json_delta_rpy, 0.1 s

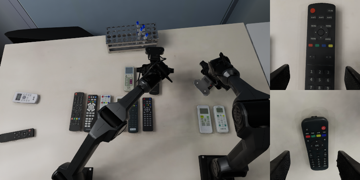R 378 -348 70, 17 -26 -95, 85 52 1, 64. L 448 -84 69, 41 -5 -91, -13 -99 0, 66. Camera 5 12 886, 40 0 -92, -7 -100 -4

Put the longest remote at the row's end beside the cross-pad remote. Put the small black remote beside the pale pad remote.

{"right": {"position": {"x": 0.6, "y": -0.3, "z": -3.9}, "rotation": {"roll": 0.0, "pitch": 0.1, "yaw": 0.5}, "grip": 0.65}, "left": {"position": {"x": 0.1, "y": 0.4, "z": -0.7}}}
